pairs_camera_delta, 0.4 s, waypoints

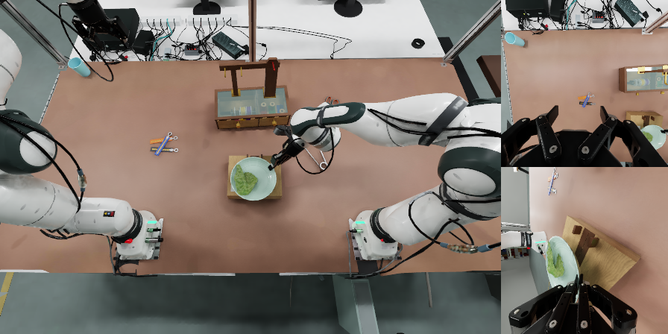R 93 2 967, -57 60 56, 63 -10 77, 6. L -480 -424 770, 0 31 95, 100 2 0, 88. Camera 1027, -1 -37 -93

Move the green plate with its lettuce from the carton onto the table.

R: position x=+6 y=-2 z=-5 rotation rx=+0.0 ry=+0.3 rz=+0.4 grip=-5
